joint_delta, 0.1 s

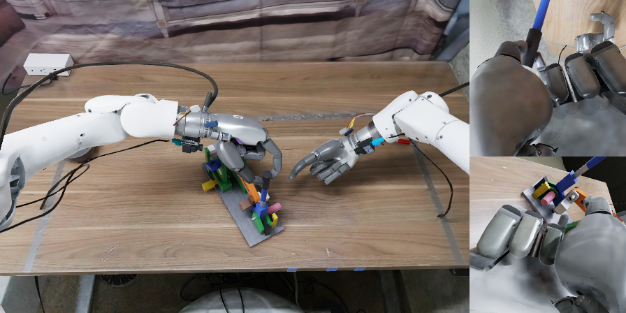R joints 13 -42 -93 -53 55 -27 69, 502 -130 127, -60 80 -3, -15 -8 99, 32, tips -44 -140 236, -41 -183 236, -14 -141 137, 7 -140 130, 21 -146 122. L joints -23 39 107 -72 -22 -55 -17, 427 -46 229, -52 -35 -78, 54 -84 1, 15, tips -55 158 216, -57 182 217, -25 149 131, -6 151 126, 10 156 118. Camera 37 28 877, 57 -1 -82, -3 -100 0

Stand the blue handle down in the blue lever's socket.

R500500500500500500500502t500500500i500500500m500500500r500500500l500500500 L511468497556488462479485t500500500i500500500
